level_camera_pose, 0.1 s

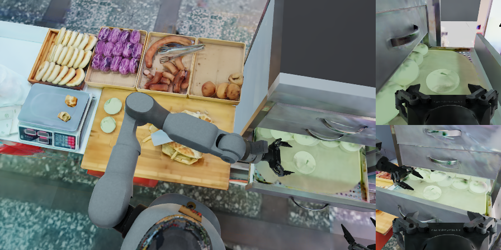R 560 850 -35, -17 47 87, 98 0 19, 102. L 417 927 186, 91 42 -6, -6 0 -100, 101. Camera 1254, 0 94 34, 100 0 0
R640712241483547587598500519102 L604732296591542494494500400101

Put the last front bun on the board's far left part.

L606733296591542495494500400102
